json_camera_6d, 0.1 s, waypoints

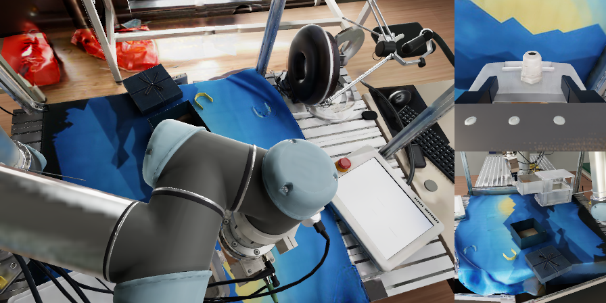R -1 204 587, -20 50 84, 41 82 -39, 72. Camera 815, 7 -45 -89
{"arm": {"position": [-0.001, 0.204, 0.587], "rotation": [0.888, -0.270, 0.373, 0.414, 0.823, -0.390], "gripper": 0.072}}

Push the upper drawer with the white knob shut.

{"arm": {"position": [-0.012, 0.217, 0.604], "rotation": [0.890, -0.275, 0.364, 0.414, 0.822, -0.390], "gripper": 0.072}}
